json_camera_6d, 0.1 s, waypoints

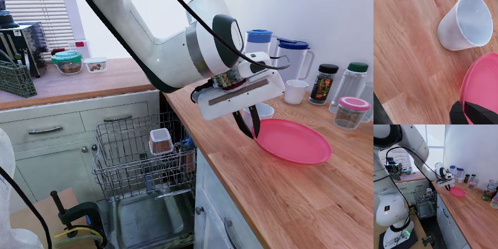R 176 21 550, 44 78 44, 89 -32 -31, 7. Camera 389, -1 -85 -52
{"arm": {"position": [0.176, 0.021, 0.550], "rotation": [0.103, -0.529, 0.842, 0.893, -0.323, -0.312], "gripper": 0.007}}

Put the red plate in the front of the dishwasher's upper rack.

{"arm": {"position": [0.160, 0.016, 0.533], "rotation": [0.105, -0.520, 0.848, 0.898, -0.317, -0.306], "gripper": 0.000}}
